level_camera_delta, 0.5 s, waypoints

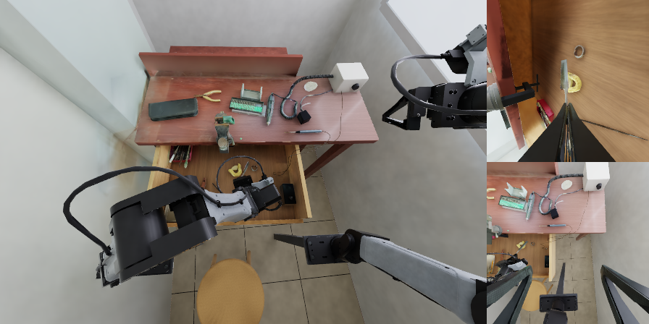R 354 256 215, 0 88 48, 100 -2 3, 98. L 16 631 189, -10 70 71, 27 71 -65, 4. Camera 574, 3 92 39, 100 -3 0

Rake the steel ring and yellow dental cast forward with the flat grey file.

R500500500500500500500 L431469481503486473496
